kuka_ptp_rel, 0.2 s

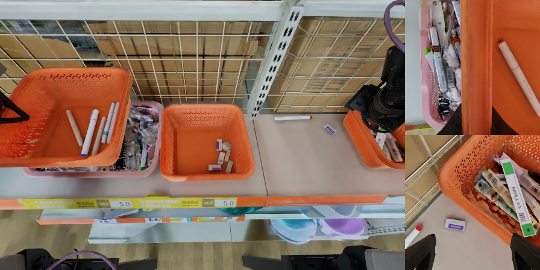R joints -13 90 65 -30 24 28, 370 -468 162, 41 -51 -75, -76 -65 2, 64. L joints 27 88 85 -73 20 20, 307 402 221, 36 -21 -91, 3 -97 23, 13. Camera 53 4 553, 53 -2 -85, -1 -100 1

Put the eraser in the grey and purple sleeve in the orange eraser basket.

R: PTP_REL {A1 4.96, A2 1.58, A3 -3.89, A4 5.04, A5 5.78, A6 4.80}
R: GRIP(67.5)
L: GRIP(0.0)
